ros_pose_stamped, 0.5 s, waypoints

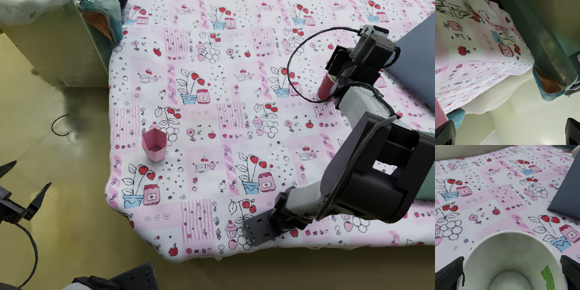R 306 -566 667, 60 -71 -37, -74 -67 7, 72. L 314 312 569, 70 -56 -45, 71 52 47, 83. Camera 5 19 1161, 35 -23 -91, -39 -92 8
right_pose: {position: {x: 0.3060, y: -0.5662, z: 0.6672}, orientation: {x: 0.764, y: -0.317, z: 0.500, w: 0.255}}
right_gripper: {position: 0.0716}
left_pose: {position: {x: 0.3141, y: 0.3119, z: 0.5689}, orientation: {x: 0.488, y: 0.696, z: -0.032, w: 0.525}}
left_gripper: {position: 0.0834}

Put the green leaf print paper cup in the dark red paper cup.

right_pose: {position: {x: 0.3066, y: -0.5669, z: 0.6698}, orientation: {x: 0.762, y: -0.318, z: 0.503, w: 0.256}}
right_gripper: {position: 0.0717}
left_pose: {position: {x: 0.3141, y: 0.3119, z: 0.5688}, orientation: {x: 0.487, y: 0.697, z: -0.032, w: 0.525}}
left_gripper: {position: 0.0843}
